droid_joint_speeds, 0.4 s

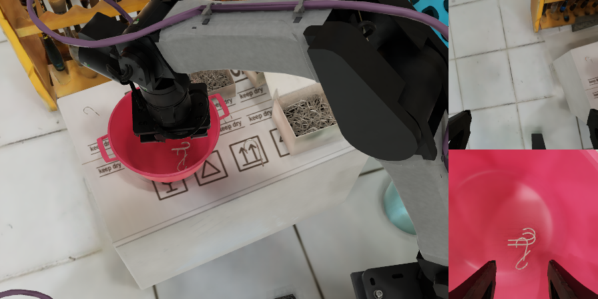R joints 53 123 95 -59 7 55, 267 13 61, 12 -4 -99, -4 -100 4, 39. L joints 12 74 91 -79 5 11, 272 353 314, 47 1 -88, -1 -100 -1, 90. Camera -117 -4 714, 47 -6 -88, -14 -99 0

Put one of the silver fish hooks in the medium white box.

[-0.01, 0.10, -0.17, 0.28, 0.03, -0.02, 0.57, 0.00, 0.00, 0.00, 0.00, 0.00, 0.00, 0.00]
